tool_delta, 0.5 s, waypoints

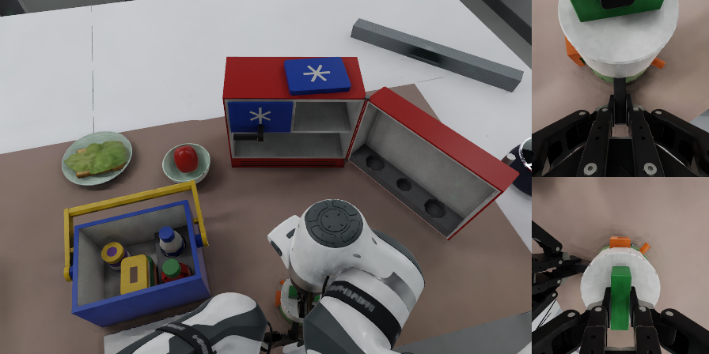R 80 720 191, -1 100 1, 10 -1 100, 21. L 61 805 116, 15 88 45, 95 0 -31, 15. Camera 834, 0 83 55, 100 0 0

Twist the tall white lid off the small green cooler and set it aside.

R498504478501499492479 L501497500501500500485
